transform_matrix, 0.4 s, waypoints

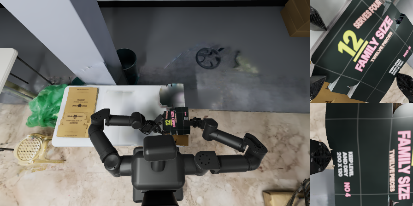R 321 -305 99, 25 10 -96, 97 -2 25, 0. L 262 -65 89, 7 -59 -81, -82 -49 29, 86. Camera 64 12 1314, 33 0 -94, 0 -100 0
right matrix: -0.009 0.967 0.253 0.321 0.995 -0.016 0.097 -0.305 0.098 0.253 -0.963 0.099; gripper: 0.000
left matrix: 0.564 -0.823 0.070 0.262 -0.644 -0.492 -0.586 -0.065 0.516 0.286 -0.807 0.089; gripper: 0.086

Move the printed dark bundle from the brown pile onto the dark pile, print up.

right matrix: -0.059 0.966 0.253 0.384 0.989 0.022 0.149 -0.275 0.138 0.258 -0.956 0.104
left matrix: 0.553 -0.830 0.074 0.327 -0.627 -0.473 -0.619 -0.077 0.549 0.296 -0.782 0.105; gripper: 0.083
